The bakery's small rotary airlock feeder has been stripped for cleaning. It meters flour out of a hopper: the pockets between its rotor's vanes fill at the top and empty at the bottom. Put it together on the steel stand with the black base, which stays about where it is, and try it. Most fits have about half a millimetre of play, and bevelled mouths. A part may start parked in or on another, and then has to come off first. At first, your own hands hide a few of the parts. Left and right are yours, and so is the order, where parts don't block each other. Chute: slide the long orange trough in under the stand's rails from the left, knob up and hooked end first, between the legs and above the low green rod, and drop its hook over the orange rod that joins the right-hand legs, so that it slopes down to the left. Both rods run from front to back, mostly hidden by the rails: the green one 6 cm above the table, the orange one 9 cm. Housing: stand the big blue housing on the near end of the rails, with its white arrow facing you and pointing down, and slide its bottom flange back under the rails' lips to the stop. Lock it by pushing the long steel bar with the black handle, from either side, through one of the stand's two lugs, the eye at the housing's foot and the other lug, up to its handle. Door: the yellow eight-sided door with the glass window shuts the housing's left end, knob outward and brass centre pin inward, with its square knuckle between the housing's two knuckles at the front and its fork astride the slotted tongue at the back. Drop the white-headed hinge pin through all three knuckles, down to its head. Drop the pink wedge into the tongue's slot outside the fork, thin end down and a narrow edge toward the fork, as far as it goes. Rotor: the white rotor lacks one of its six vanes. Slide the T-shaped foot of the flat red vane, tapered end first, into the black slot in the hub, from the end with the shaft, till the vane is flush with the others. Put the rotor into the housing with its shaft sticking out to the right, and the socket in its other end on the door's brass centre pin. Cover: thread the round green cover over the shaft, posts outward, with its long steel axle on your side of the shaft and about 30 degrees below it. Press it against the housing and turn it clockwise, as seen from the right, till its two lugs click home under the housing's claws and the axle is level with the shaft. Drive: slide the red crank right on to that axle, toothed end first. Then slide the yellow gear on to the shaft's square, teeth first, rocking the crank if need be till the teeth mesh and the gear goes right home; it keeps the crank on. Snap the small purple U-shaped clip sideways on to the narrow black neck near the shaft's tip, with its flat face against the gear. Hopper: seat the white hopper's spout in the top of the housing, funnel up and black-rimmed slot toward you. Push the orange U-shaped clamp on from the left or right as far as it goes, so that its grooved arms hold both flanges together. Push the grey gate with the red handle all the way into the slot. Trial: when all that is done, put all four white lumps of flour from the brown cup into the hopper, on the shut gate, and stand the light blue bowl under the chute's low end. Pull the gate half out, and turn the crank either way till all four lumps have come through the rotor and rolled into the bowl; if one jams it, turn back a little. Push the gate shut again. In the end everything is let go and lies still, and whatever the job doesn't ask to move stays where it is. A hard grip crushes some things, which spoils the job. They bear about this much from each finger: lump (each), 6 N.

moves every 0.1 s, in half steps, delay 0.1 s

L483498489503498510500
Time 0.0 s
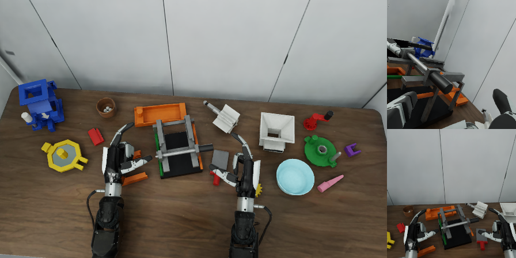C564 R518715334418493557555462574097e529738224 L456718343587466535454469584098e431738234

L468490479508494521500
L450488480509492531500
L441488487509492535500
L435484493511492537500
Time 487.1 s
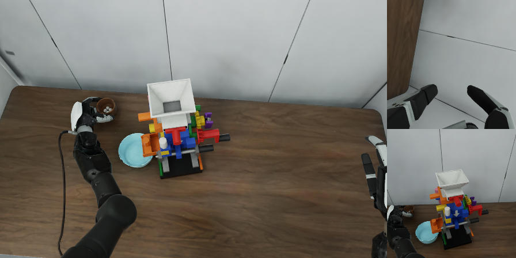C564 R591659313496543590479411541038e603697206 L419744387571549551445493583064e446712287

L500498502502500500460
L498498502500500500460
L498498500500498500460
L500478500
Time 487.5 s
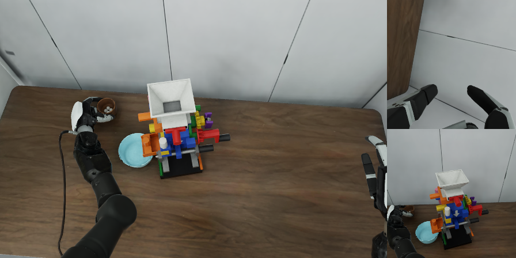C564 R591659313496543590479411541038e603697206 L420744387571549550445493583063e446712287

L500458502
L498442504
L499434506
L498454504
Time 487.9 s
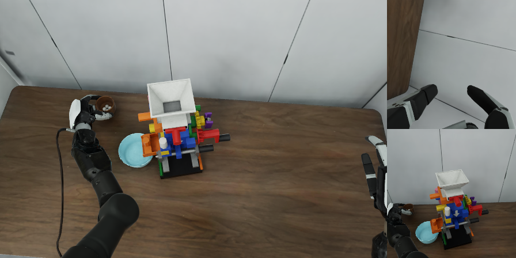C564 R591659313496543590479411541038e603697206 L420738386571549550445494583063e448710287

L500478504e513486509
L500494500e510490505
L504494502
L502494502
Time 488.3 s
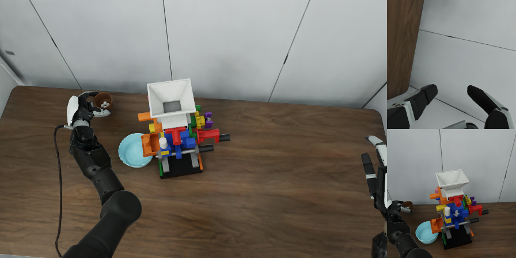C564 R591659313496543590479411541038e603697206 L420734387570549551444494583063e450709289

L500492502
L498496502
L500496502
hold
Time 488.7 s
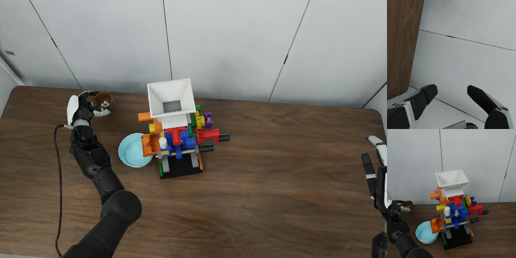C564 R591659313496543590479411541039e603697206 L420734387571549551445493583063e450708289

hold
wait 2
L506462505508506503490
L513422515516510505490
L514390529523512506490
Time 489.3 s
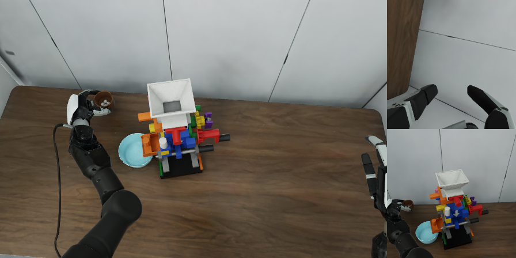C564 R591659313496543590479411541039e603697206 L420730387571548551447491584063e450708289

L519378537523514508490
L525378536523516508490
L521376532525516508490
L524378526523518508490
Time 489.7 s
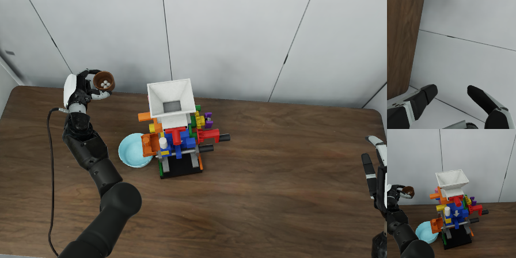C564 R591659313496543590479411541039e603697206 L425710393574545549456477587063e450702293

L530380522523518510490
L536378517523518510490
L539380511521520510490
L545382504521522512490
